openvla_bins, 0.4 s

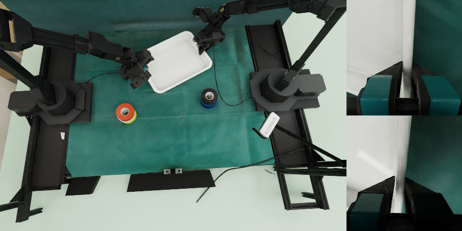R 133 -296 867, -32 45 84, 81 -34 49, 9. L -128 -201 844, 32 9 94, -80 55 22, 7. Camera 807, -1 -28 -96

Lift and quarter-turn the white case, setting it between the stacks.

129 128 128 128 128 128 0 128 128 128 128 128 128 0
